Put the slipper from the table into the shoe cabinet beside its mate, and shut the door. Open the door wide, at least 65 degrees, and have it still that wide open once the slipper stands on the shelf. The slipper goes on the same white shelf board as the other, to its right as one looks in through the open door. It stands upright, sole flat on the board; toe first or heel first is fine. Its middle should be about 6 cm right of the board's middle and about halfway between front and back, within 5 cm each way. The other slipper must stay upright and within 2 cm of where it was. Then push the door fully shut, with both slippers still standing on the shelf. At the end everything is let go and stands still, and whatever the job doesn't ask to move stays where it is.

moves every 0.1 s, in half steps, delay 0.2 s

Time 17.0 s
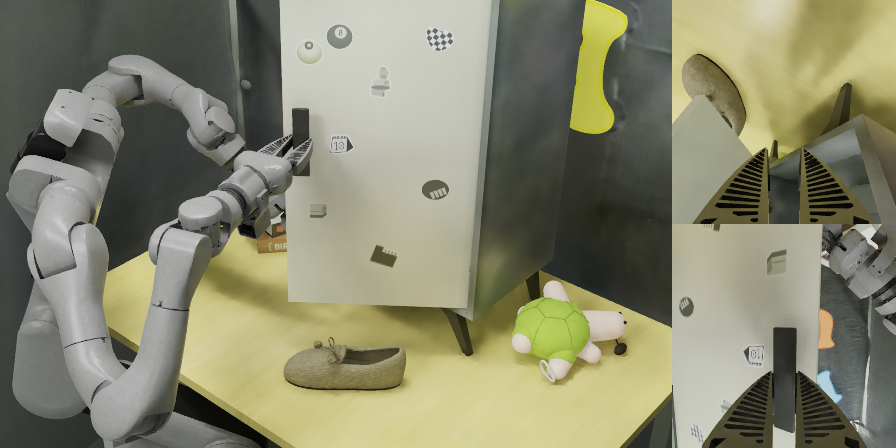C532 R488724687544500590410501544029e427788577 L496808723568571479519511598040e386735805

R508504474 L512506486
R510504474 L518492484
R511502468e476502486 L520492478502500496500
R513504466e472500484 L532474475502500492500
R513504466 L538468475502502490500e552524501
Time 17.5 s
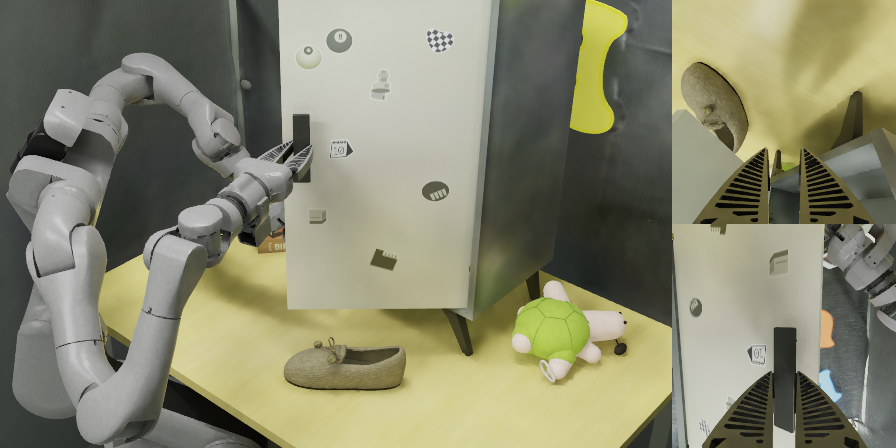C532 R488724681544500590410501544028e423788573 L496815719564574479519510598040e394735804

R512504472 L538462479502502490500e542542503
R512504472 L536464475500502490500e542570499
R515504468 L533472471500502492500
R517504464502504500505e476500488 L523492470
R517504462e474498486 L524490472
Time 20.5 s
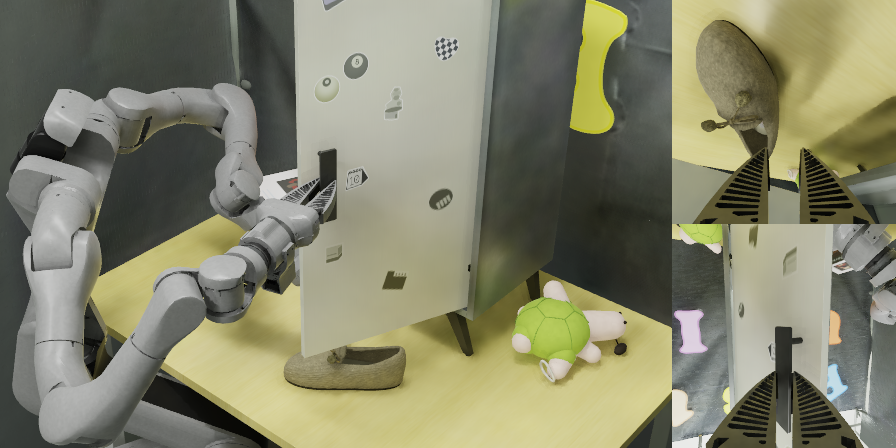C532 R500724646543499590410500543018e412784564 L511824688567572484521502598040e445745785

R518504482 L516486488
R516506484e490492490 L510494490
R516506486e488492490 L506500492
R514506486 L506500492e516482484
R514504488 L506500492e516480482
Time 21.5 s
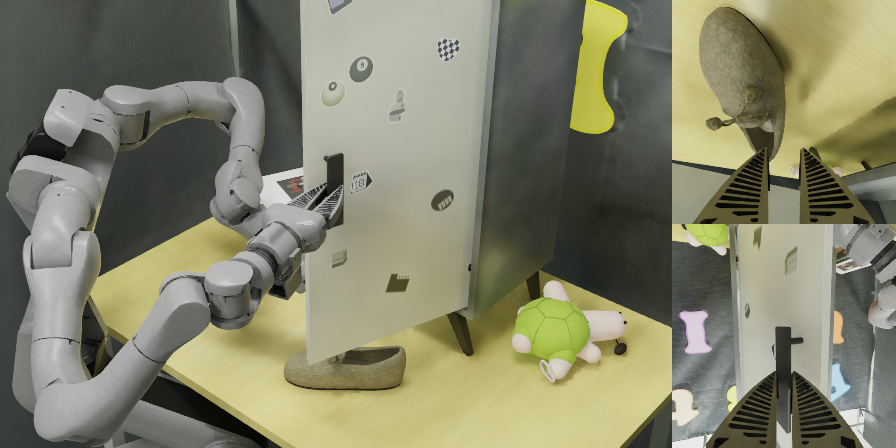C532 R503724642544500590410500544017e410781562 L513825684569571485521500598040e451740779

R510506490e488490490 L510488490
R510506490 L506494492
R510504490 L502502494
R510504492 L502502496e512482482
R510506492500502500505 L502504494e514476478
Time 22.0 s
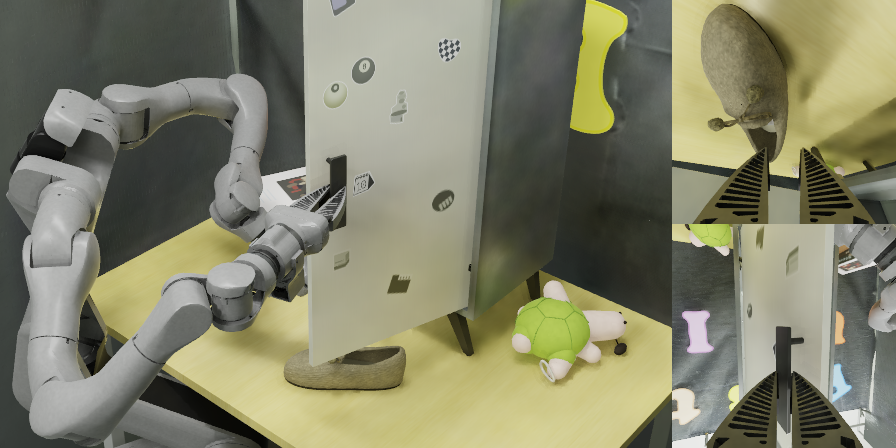C532 R504724641544500590410500544017e409780561 L513825682569570485521500598040e454737776

R508506492 L508492492
R508506494e492494494 L504496496
R506504494e492494494
R506506496
R506506496
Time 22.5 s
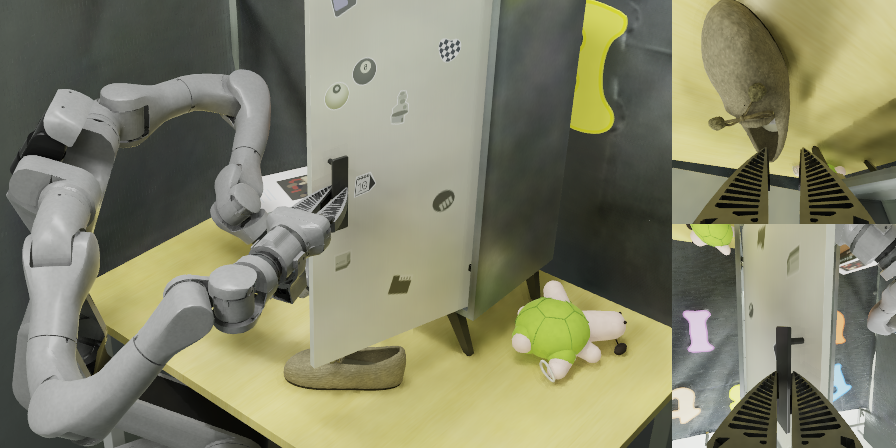C532 R505724640544499590410501544016e409779560 L514826682570570485521500598040e455734774

R506504496
R506504496
R506506496
R506506496
R506504496
R506504496
R506506496
R506506496
R506504496
R506504496 L504510498
R506506496 L512520496
R506506496 L514524496
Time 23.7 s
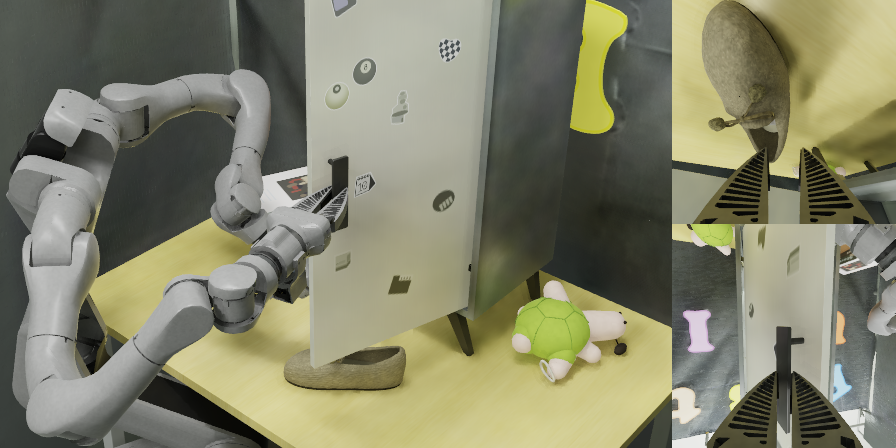C532 R505724640544499590410501544016e408779560 L514826682569571485521500598040e455734774

R506504496 L516522496e512498480
R506504496 L514524496e512496478
R506506496 L522512492
R506506496 L520516494
R506504496 L516520496
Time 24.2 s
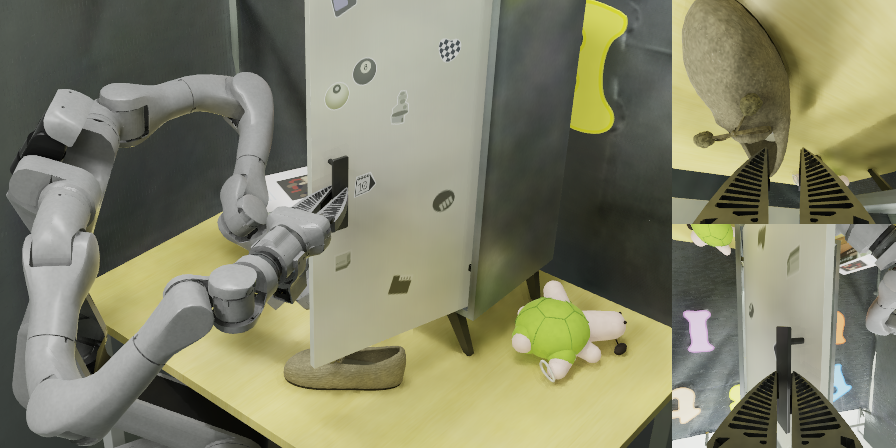C532 R505724640544499590410501544016e408779560 L516833681569571485521500598040e457735771

R506504496 L514522496
R506506496 L514522494e510502480
R506506496 L516524494e512500478
R506504496 L520514492
R506504496 L516518494
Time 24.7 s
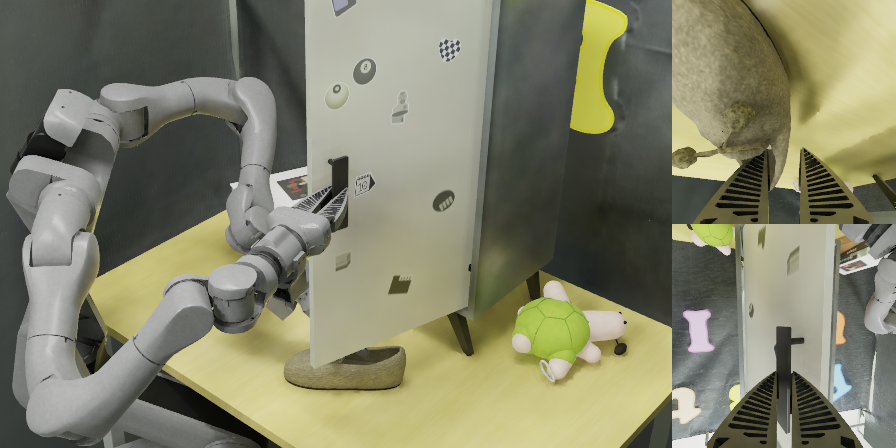C532 R505724640544499590410501544016e408779560 L520839680569571485521500598040e459737768

R506506496 L514524496
R506506496 L514524496
R506504496 L508512496502500498461
R506504496 L502502498502500498461
R506506496 L502500498500502498475
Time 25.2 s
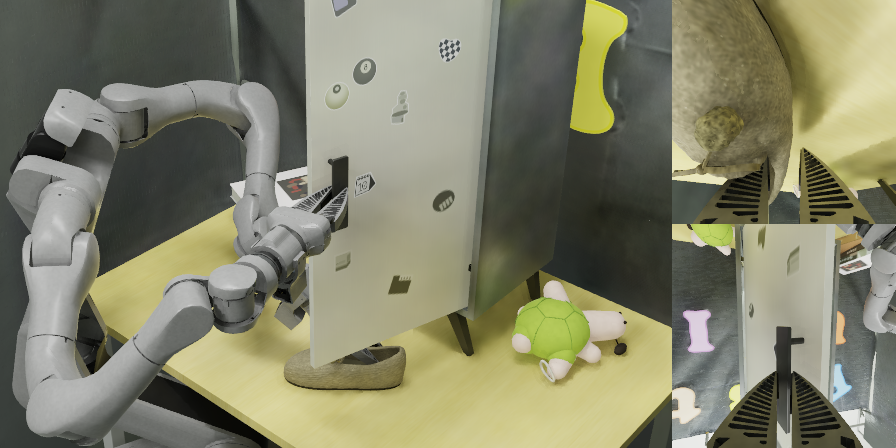C532 R505724640544499590410501544016e408779560 L524844680569571485521500598033e460739765

R506506496 L502500498500502500476
R506504496 L500500500500500500476
R506504496 L500490502
R506506496 L500482502
R506506496 L498474502500492500490
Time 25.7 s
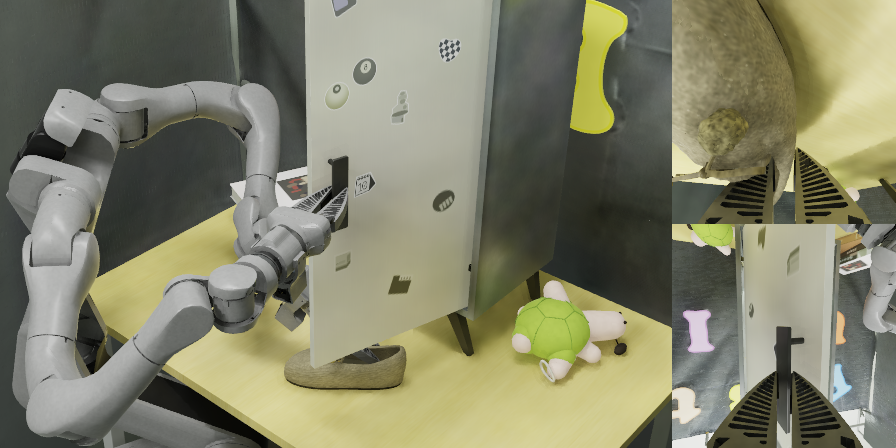C532 R505724640544499590410501544016e408779560 L524844679569571485521500598026e461739764

R506504496 L496470506500484500490e510482476
R506504496 L494480498500490500490e510480476
R506506496 L494480502500488498490
R506506496 L488480512500482498490
R506504496 L486488502498488500490
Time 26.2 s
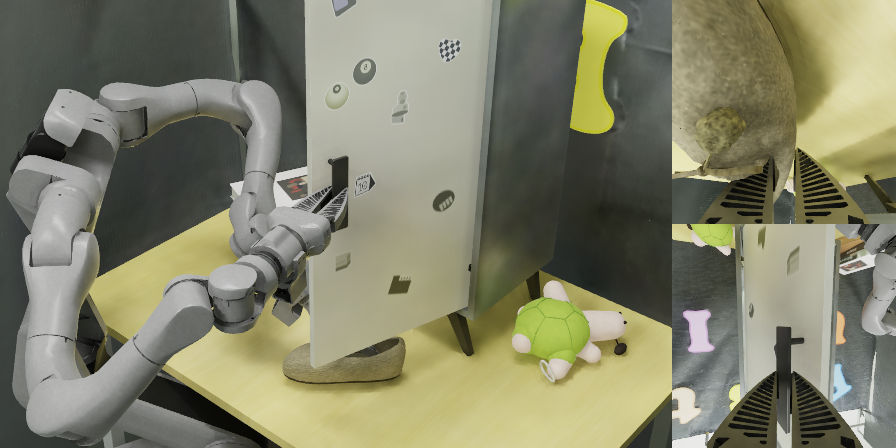C532 R505724640544499590410501544016e408779560 L523840681570571492512499599026e462735760

R506504496 L484490504498486500490e519438432
R506506496 L484486512500478500490e522400388
R506506496 L508458490496488492490
R506504496 L504462488496488492490
R506504496 L490476508500478498490e496438406
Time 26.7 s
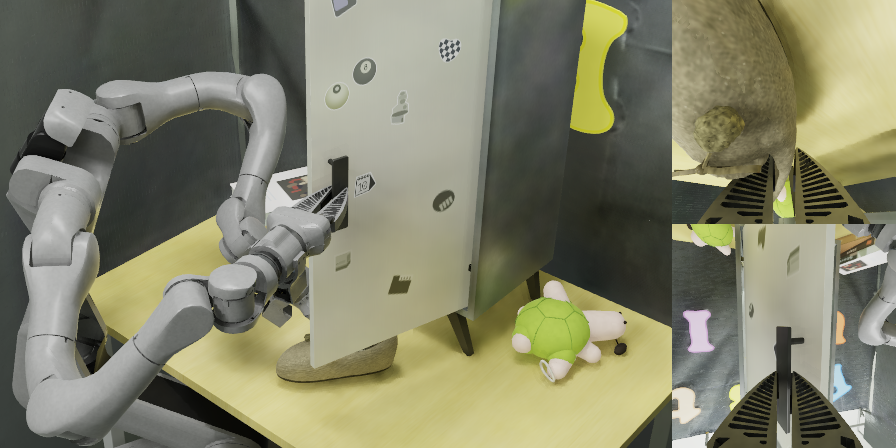C532 R505724640544499590410501544016e408779560 L518838685570572504496499600026e465726747

R506506496 L496474498500486498490e493446422
R506506496 L500470492498484496490
R506504496 L494472506500474498490
R506504496 L496480500500482498490e485468438
R506506496 L504486492
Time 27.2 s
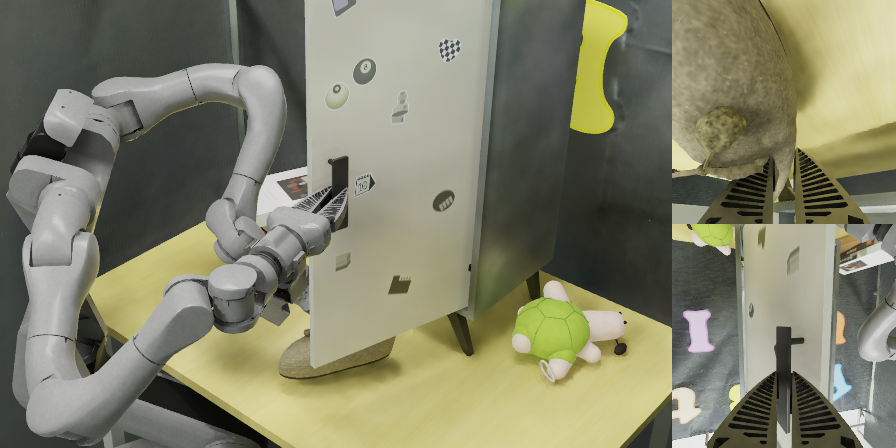C532 R505724640544499590410501544016e408779560 L516833688568571516478499598025e465715731

R506506496 L506492494
R506504496 L502496498
R506504496
R506506496
R506506496
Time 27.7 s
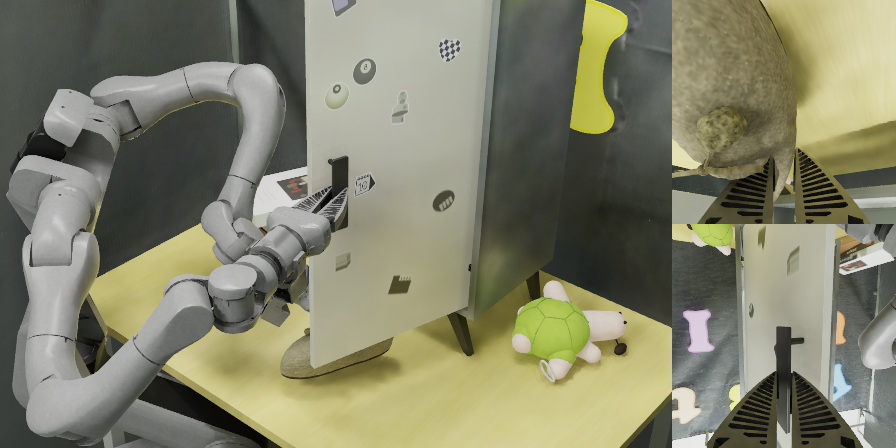C532 R505724640544499590410501544016e408779560 L516831687568570520473499596025e463711724

R506504496
R506504496
R506506496
R506506496
R506504496
R506504496
R506506496
R506506496 L506496502e500496504
R506504496 L522478510502500498490e496482514
R506504496 L544454523506500498490e492464528
R506506496 L563426531508500496490e485444542
R506506496 L575404539508500496490e475430552
R506504496 L577384543506500498490e465420561
R506504496 L575366545e455414567
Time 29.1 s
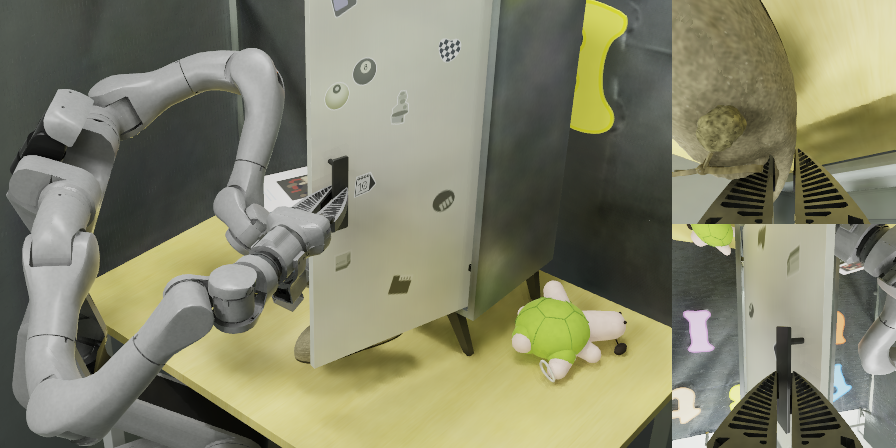C532 R505724640544499590410501544016e408779560 L525821692569569523473495596025e460703730

R506506496 L567354545502500498490e445416571
R506506496 L555346539500502498490e437420571
R506504496 L539346533496506500490e429426571
R506504496 L524348526494508500490e423434569
R506506496 L512354520494508498490e425446563
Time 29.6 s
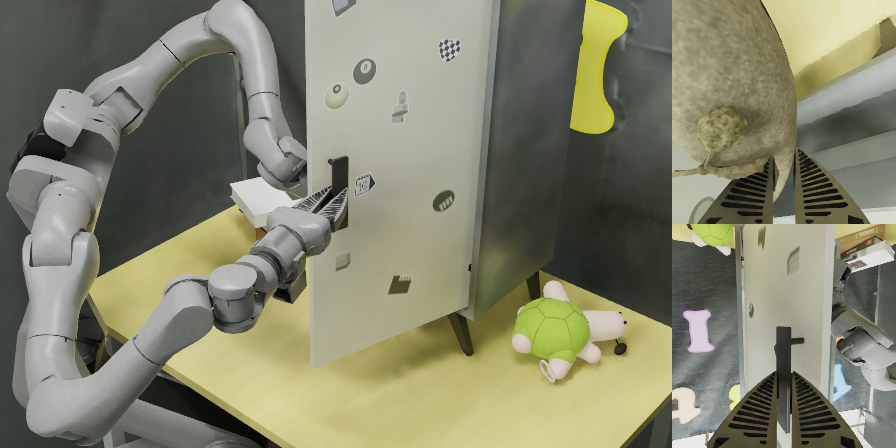C532 R505724640544499590410501544016e408779560 L539789701569569523476493597025e448684746

R506506496 L502368514492510498490e431460555
R506504496 L494390508492510500490e439470547
R506504496 L492416506494508498490e453480535
R506506496 L494448504e472488520
R506506496 L498476502e488496508
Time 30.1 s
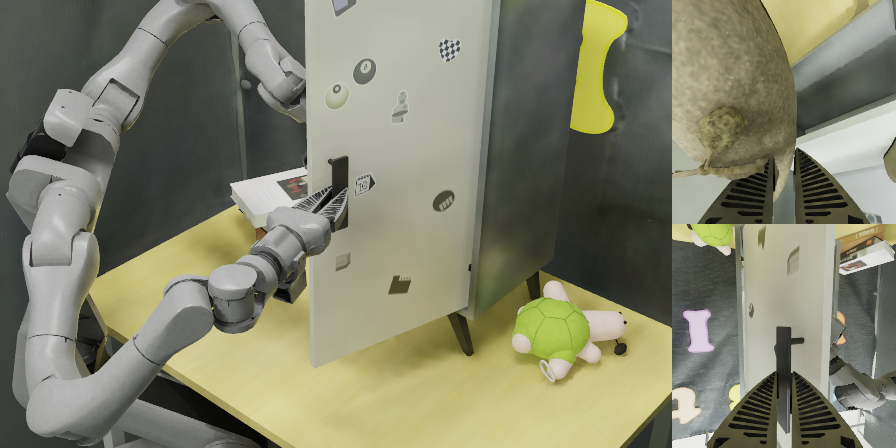C532 R505724640544499590410501544016e408779560 L540758705570570513484498599025e432673759

R506504496 L500492502
R506504496
R506506496
R506506496
R506504496
R506504496
R506506496
R506506496
R506504496
R506504496
R506506496
R506506496
R506504496
R506504496 L508500508500494500490
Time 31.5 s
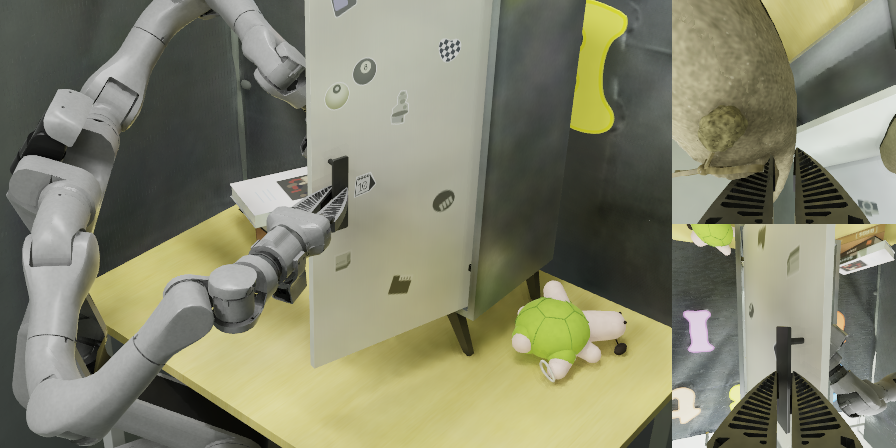C532 R505724640544499590410501544016e408779560 L539754705571570511485499599025e429671761

R506506496 L516502518500488500490
R506506496 L518504520498486502490e497482462
R506504496 L516506518498488502490e489476458
R506504496 L520490512500490498490
R506506496 L520496516500488498490
R506506496 L520502522500486500490e499488460
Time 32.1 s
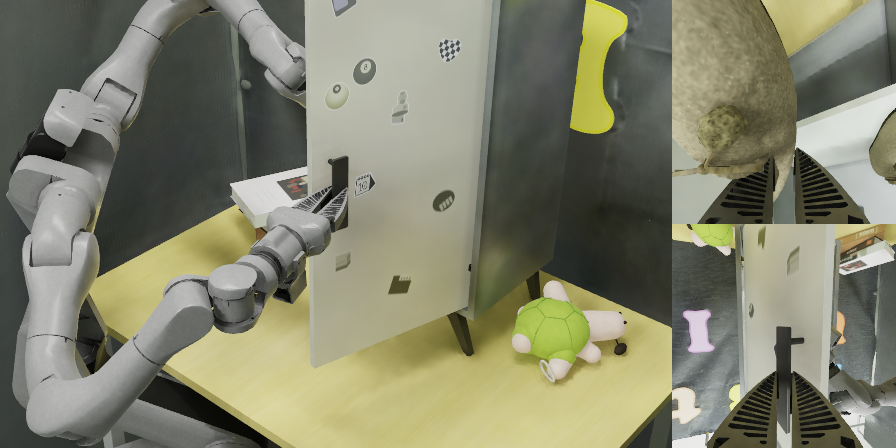C532 R505724640544499590410501544016e408779560 L543754709569571517476500597025e429669755

R506504496 L516506520500488502490e495484456
R506504496 L520492512502492498490
R506506496 L520498516500490498490
R506506496 L520504522500488500490
R506504496 L516506520500490500490e501494462
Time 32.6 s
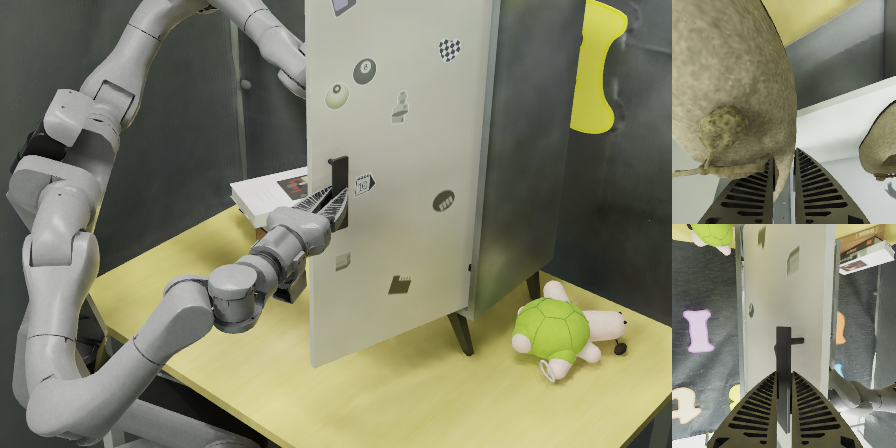C532 R505724640544499590410501544016e408779560 L548753714567570524466500594025e429667748

R506504496 L516508520500490500490e497492458
R506506496 L520494516500490498490
R506506496 L522498518500490500490
R506504496 L518504520500490502490
R506504496 L516508520500492502490e505502468
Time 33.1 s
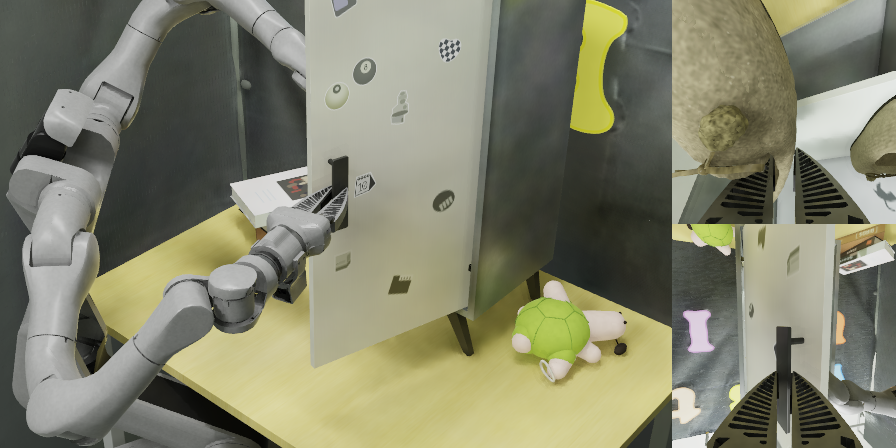C532 R505724640544499590410501544016e408779560 L552753719565570530458500591025e430666741

R506506496 L516508522500492500490e503500464
R506506496 L520498516502492498490
R506504496 L518500514500492500490
R506504496 L516506520500492502490
R506506496 L518508522500492502490
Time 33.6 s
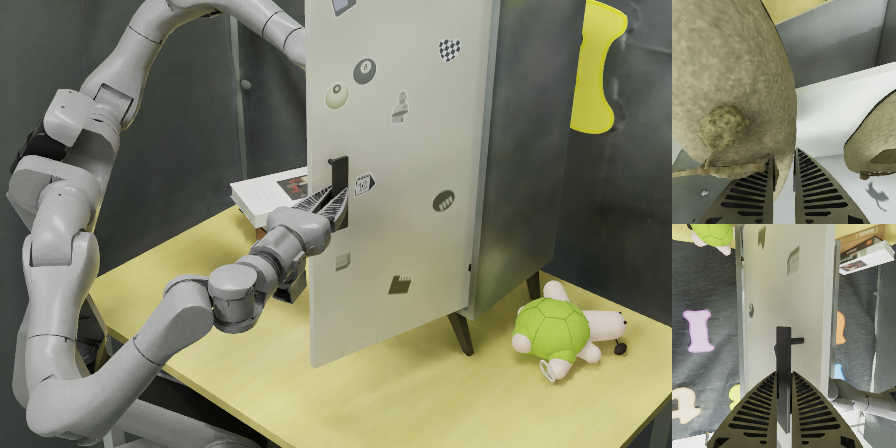C532 R505724640544499590410501544016e408779560 L557753724562570535451500587025e433668735

R506506496 L518508522500492500490e511508470
R506504496 L514508520500492500490e507506468
R506504496 L518498512502494500490
R506506496 L520502516500494500490
R506506496 L518510522500494502490
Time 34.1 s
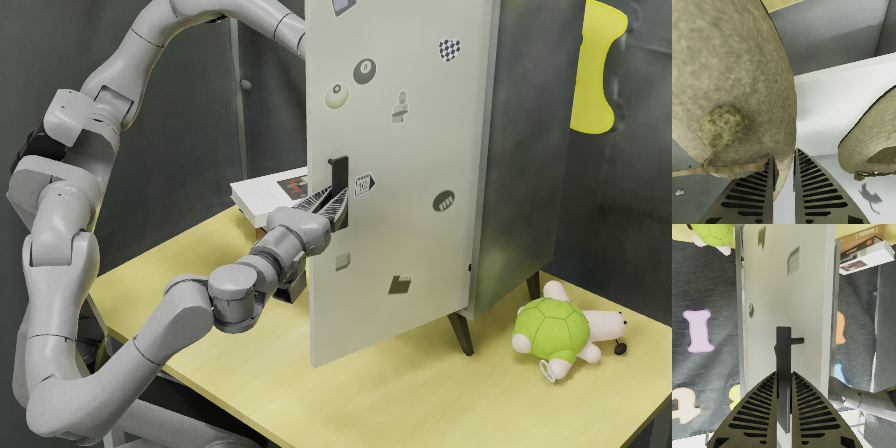C532 R505724640544499590410501544016e408779560 L561754730559570539445500583025e436670731

R506504496 L514510520500494502490
R506504496 L516508520e510512478
R506506496 L518508522500494500490e510512476
R506506496 L520500516
R506504496 L516506516500496500490
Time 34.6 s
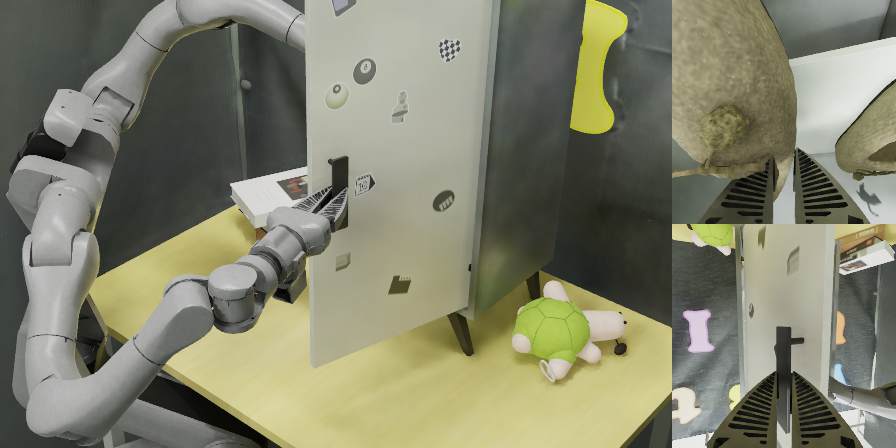C532 R505724640544499590410501544016e408779560 L565755735557571542441500581025e439673729

R506504496 L518508520500494502490
R506506496 L520508522
R506506496 L518510522500496500490
R506504496 L516508520e512516482
R506504496 L518506520502496500490e514518478
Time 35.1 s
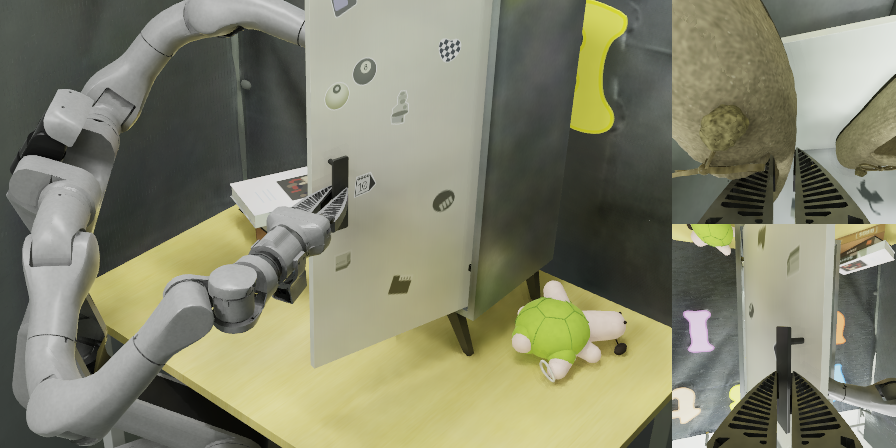C532 R505724640544499590410501544016e408779560 L570755740555571544438500578025e443677727

R506506496 L520502512
R506506496 L520508518500498502490
R506504496 L516508520
R506504496 L516508522502496500490
R506506496 L518508526
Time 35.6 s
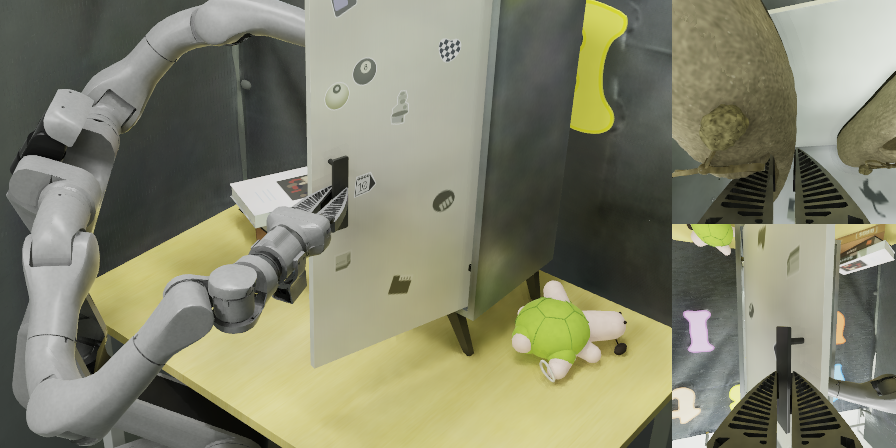C532 R505724640544499590410501544016e408779560 L575756744554571545436500577025e447681724

R506506496 L520510526
R506504496 L518508522
R506504496 L518512520
R506506496 L518516522
R506506496 L520518524500498500490
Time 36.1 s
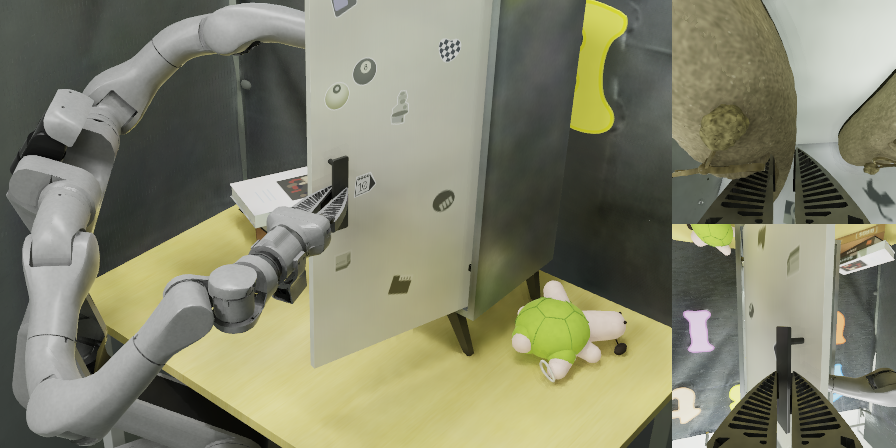C532 R505724640544499590410501544016e408779560 L579757749553571546435500576025e450686724

R506504496 L516514518
R506504496 L508516510
R506506496 L502518506
R506506496 L502512504502500500516
R506504496 L502504504502500500516
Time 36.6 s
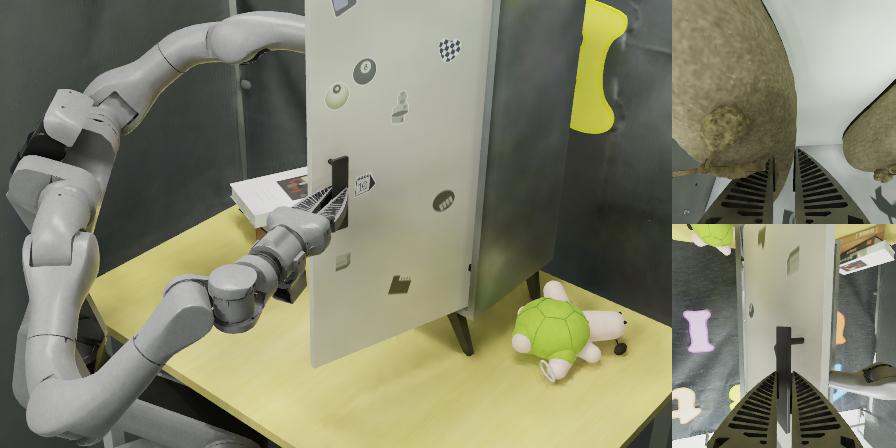C532 R505724640544499590410501544016e408779560 L582761752553571546434500575025e453690725

R506504496 L502500504502500500515
R506506496
R506506496 L500502504
R506504496
R506504496
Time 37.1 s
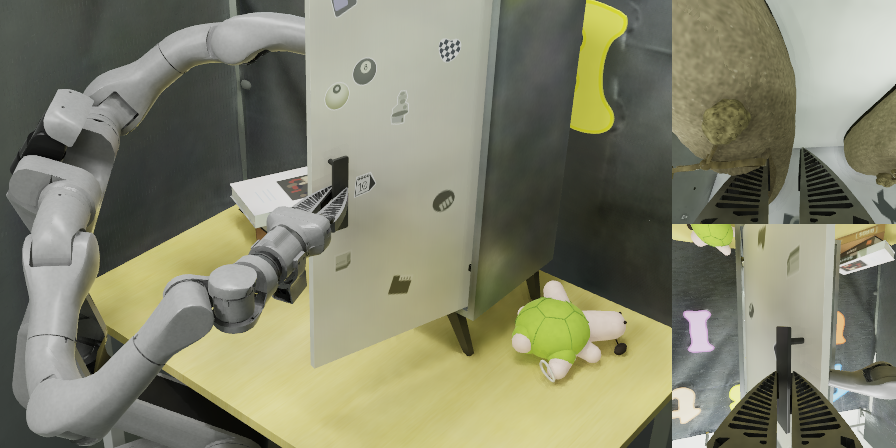C532 R505724640544499590410501544016e408779560 L582761753553571546434500575039e453691725

R506506496 L494494496502500498500
R506506496 L488484490
R506504496 L488472486502500496500
R506504496 L492476490
R506506496 L488478490502500496500
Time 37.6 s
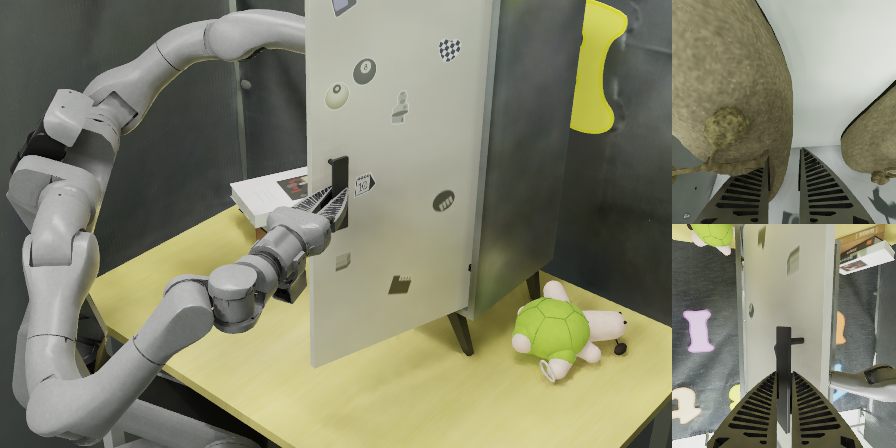C532 R505724640544499590410501544016e408779560 L580760752553570548434499575039e452688725

R506506496 L486478486
R506504496 L484474484
R506504496 L488482488500500498500
R506506496 L488484484500500496500
R506506496 L484482482
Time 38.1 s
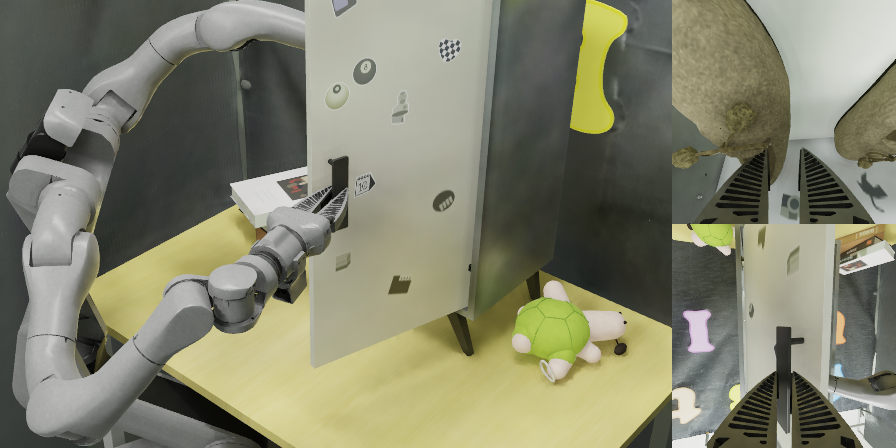C532 R505724640544499590410501544016e408779560 L577755750555568549434499575039e448683724

R506504496 L482480480500500496500
R506504496 L488484484
R506506496 L492490488
R506506496 L492494490
R506504496 L492496490500498498500
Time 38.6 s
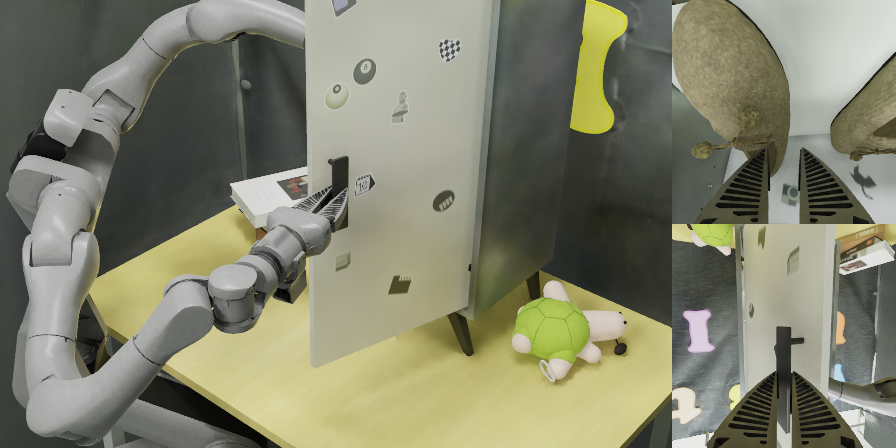C532 R505724640544499590410501544016e408779560 L574752747556566550434499575039e444679723

R506504496 L494496490e492494488
R506506496 L494496490
R506506496 L496494494
R506504496 L496496494
R506504496 L496498494
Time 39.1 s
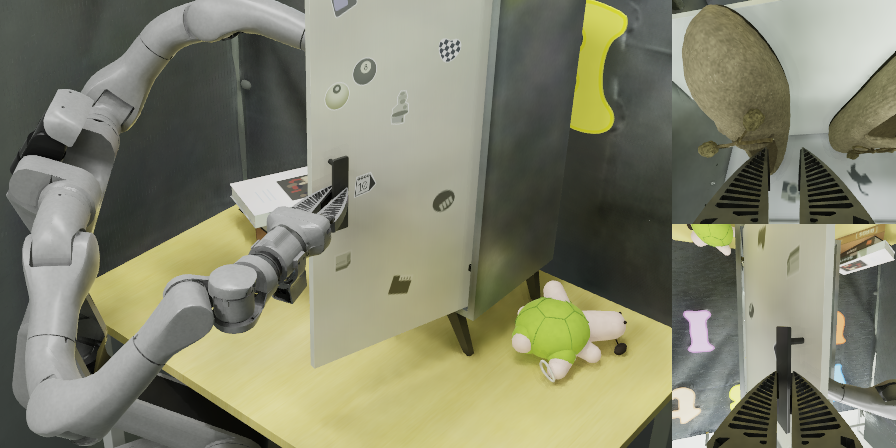C532 R505724640544499590410501544016e408779560 L573751745557565551434499575039e443678722

R506506496 L494498492
R506506496 L494496492
R506504496 L494496492500500498500
R506504496 L494498492
R506506496 L496496492
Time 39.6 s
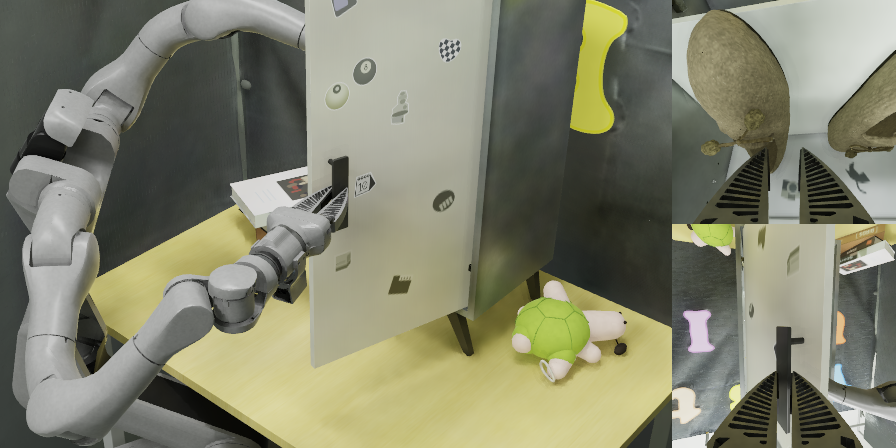C532 R505724640544499590410501544016e408779560 L572750745557565551434499575039e442677722

R506506496 L498494494
R506504496 L496496494
R506504496 L496500494
R506506496 L498500494
R504506496 L500500494
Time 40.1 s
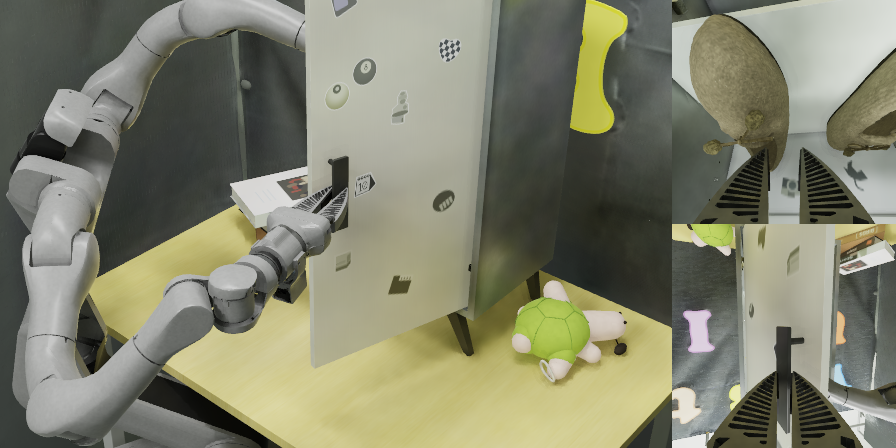C532 R505724640544499590410501544016e408779560 L571749744557564551434499575039e441676721

R504504498 L500500494
R506504496 L498500494
R506506496
R504506498
R504504496
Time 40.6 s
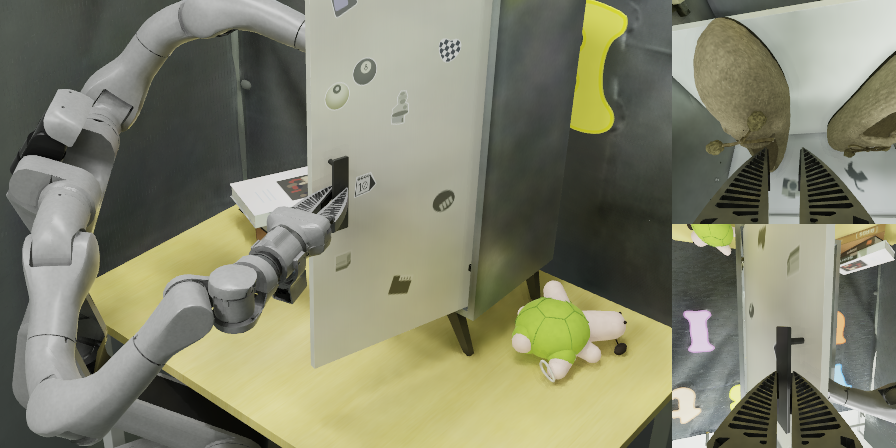C532 R505724640544499590410501544016e408779560 L571749743557564551434499575039e441676721

R506504496
R506504496
R506506496
R504506498
R504506498
R506504496500502502535 L490496496
R506504496500502502535 L482490490
R502504498500500502520 L478486488498500498500
L478484488
L484486490
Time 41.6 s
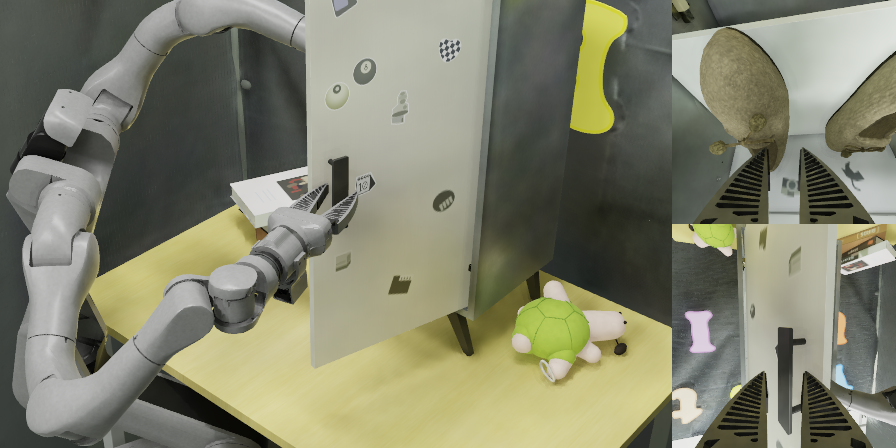C532 R506724640545500589411500545048e408779560 L568748742557564551434500575039e439675721

L484488492498500500500
Re490492492 L478490490
Re488490492 L476488490496500500500e476484490
L476486490e474484488
L484484492
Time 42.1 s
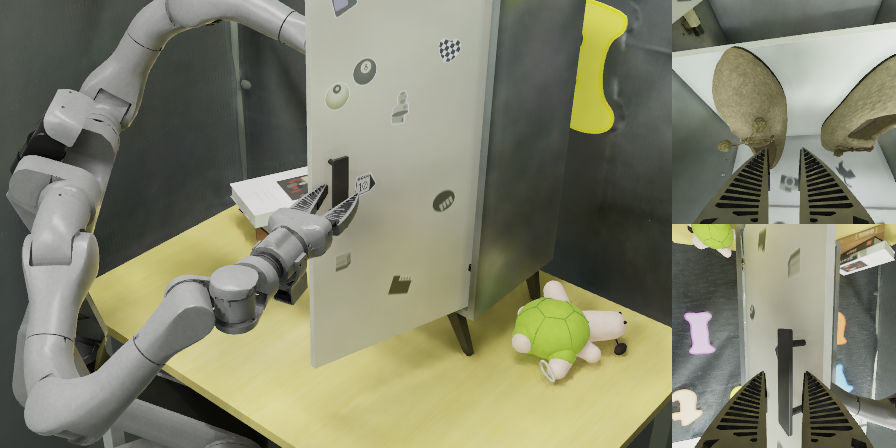C532 R506725640545500589411500545050e408778560 L563746739557565550434501575039e434671721

L482490490
L478492488498500500500
L476490488
L476488492498498498500
L480492494
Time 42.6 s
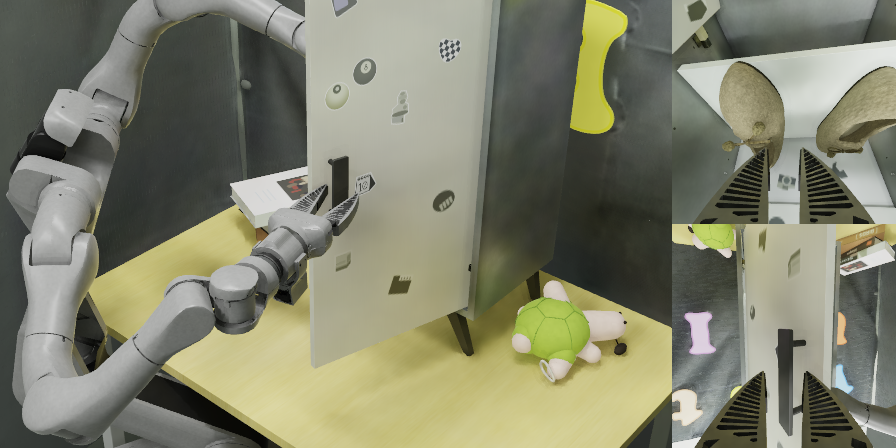C532 R506725640545500589411500545050e407777559 L557744736557566549434502575039e429667720

L480492494
Re490492494 L476494492498500500500
Re488492492 L474492492
R502504500 L474492494496500500500e470486487
L480494496e474490486
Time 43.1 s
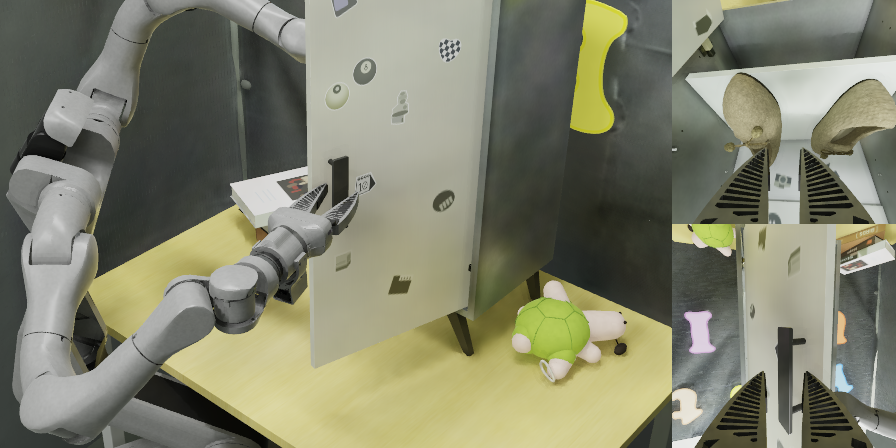C532 R506724640545500589411500545050e406777558 L551742733557566548433503574039e424664719

L480490494
L476496494498500498500
L474496492
L474494492496500500500
L480494494
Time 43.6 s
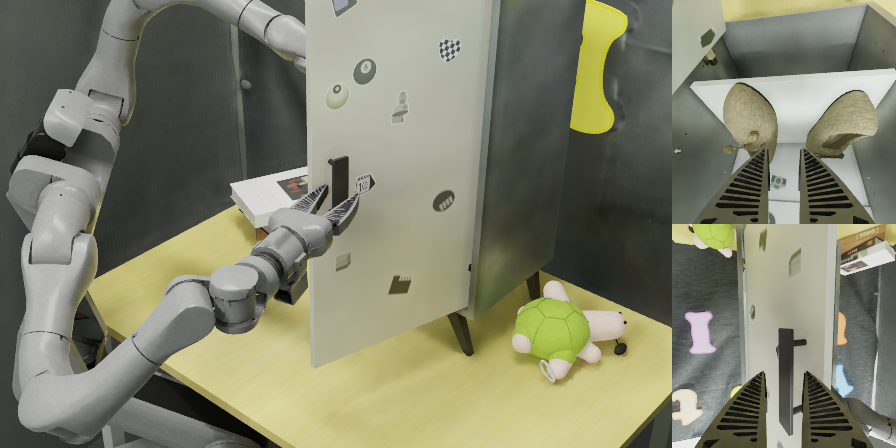C532 R506725640545500589411500545050e406776558 L545742732557567547433505574039e417661718

R492500510 L480496496
R486500518 L474500496498500498500
R482502524e486504500 L472498496
R482502524e486504500 L472496496496498498500
R486504520 L480498496
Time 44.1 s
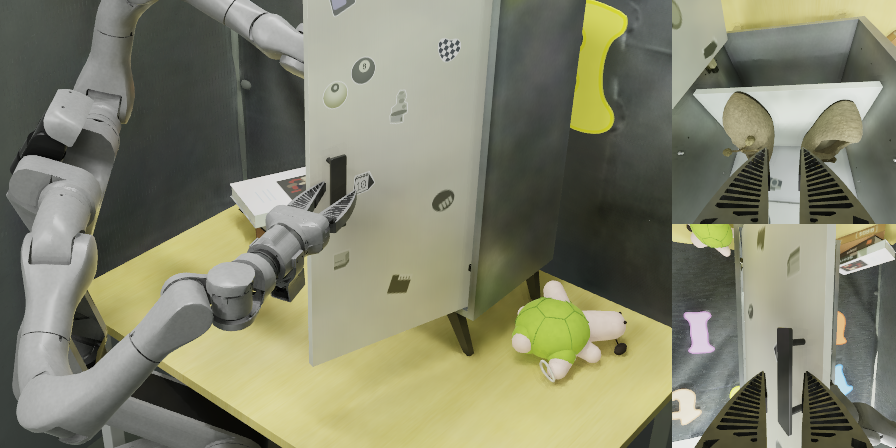C532 R504724642545500589411500545050e405777558 L538741730557568546433507574039e412659719

R486504520 L480498498e476494496
R484502524 L476500498496500500500e472492496
R482502526 L474498500
R484502526 L474500500498500498500
R488502520 L480500500
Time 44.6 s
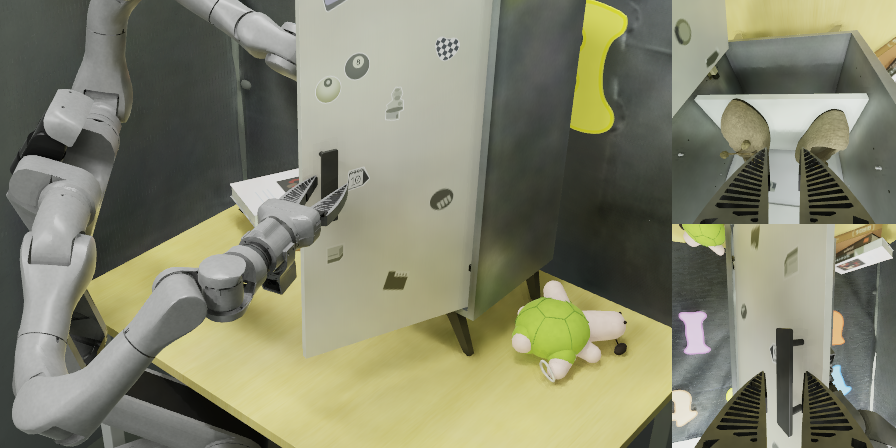C532 R501725647545500589411500545050e403778558 L532741729557569545432509573039e406657719

R488502520 L478498500496500498500
R486500524 L476500500
R484500526 L474500500496500498500
R484502526 L472502500
R488502520 L480500500
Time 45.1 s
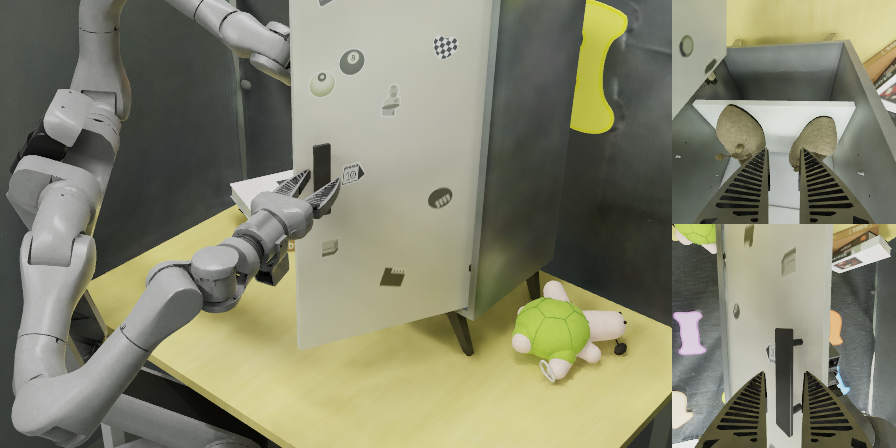C532 R498724653545500589411500545050e403779559 L525742729557570543432511572039e399655720

R490502522 L482500500496500500500
R490502524 L478500502
R488502528 L474500502496500498500
R485500530 L474502502496500498500
R488498526 L478500502
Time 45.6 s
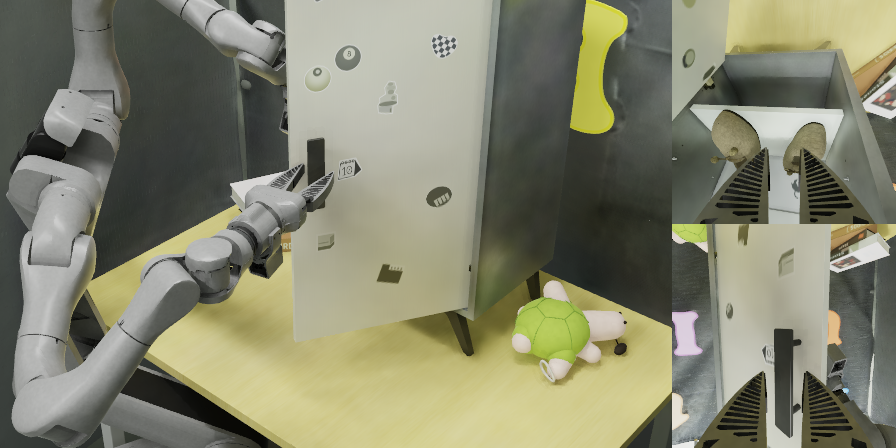C532 R495725659545500589411500545050e403779559 L519743730557570542432513572039e394654722

R490498526 L480500502496500498500
R490500528 L478502504
R487500530 L474502504494500498500
R489498532 L474500504e474496524
R490498528 L480498504
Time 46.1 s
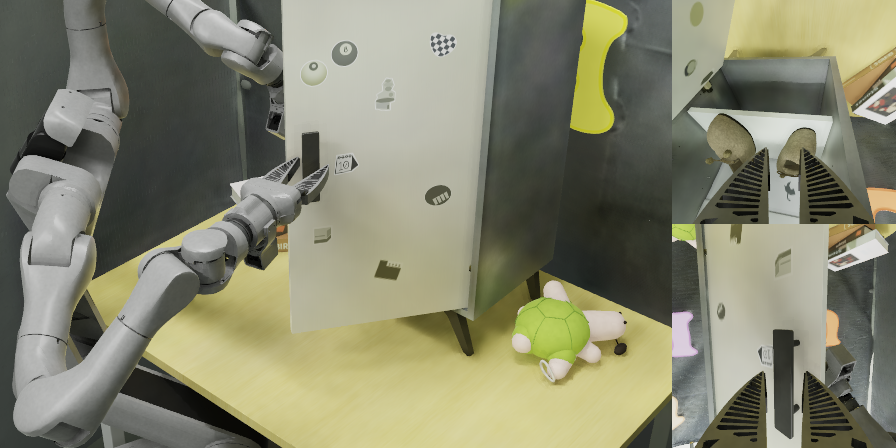C532 R493725665545500589411499545050e403779559 L512744731558571540431515571040e387653724

R490498526 L480500506496500498500
R492498528 L476502508
R491498532 L474502508496500498500
R491498532e514498502 L476500508496498498500
R492498526e514500502 L480500506496498498500
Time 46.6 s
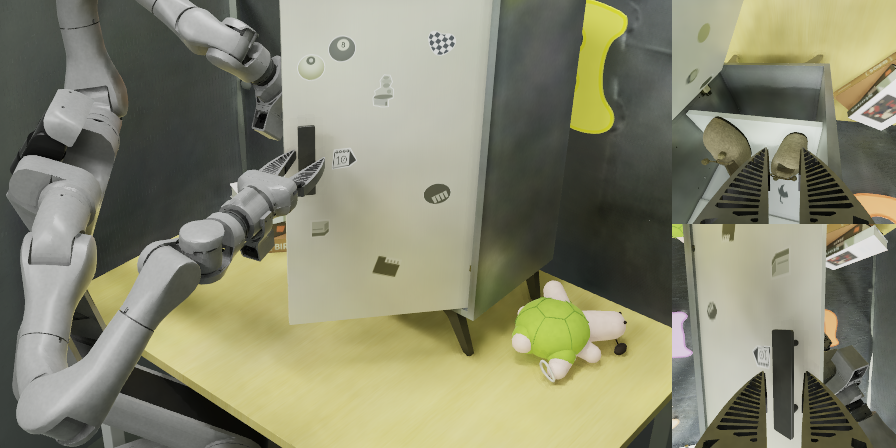C532 R491725672545500589411499545050e404778559 L506745732558572538431518571040e381653729

R492496526 L480500506496500498500
R493498530 L478500508494500498500
R493498532 L476500510
R493498530 L476500510496500498500
R494498526 L480500508
